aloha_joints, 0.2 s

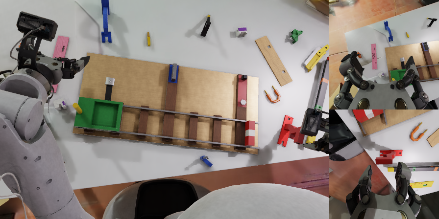R joints -127 -23 118 -125 -33 -42 66, 254 -347 128, 11 24 -96, 91 -41 0, 68. L joints 83 -83 -117 -117 62 -33 -70, 458 354 228, 79 -19 -58, -25 -97 -2, 121. Camera 155 195 868, 23 -14 -96, -3 -99 14
[1.443, -1.456, -2.041, -2.048, 1.074, -0.578, -1.215, 1.00, -2.217, -0.398, 2.055, -2.176, -0.570, -0.734, 1.147, 0.56]

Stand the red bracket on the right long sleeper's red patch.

[1.443, -1.456, -2.041, -2.048, 1.074, -0.578, -1.215, 1.00, -2.165, -0.364, 1.935, -2.135, -0.642, -0.714, 1.067, 0.56]
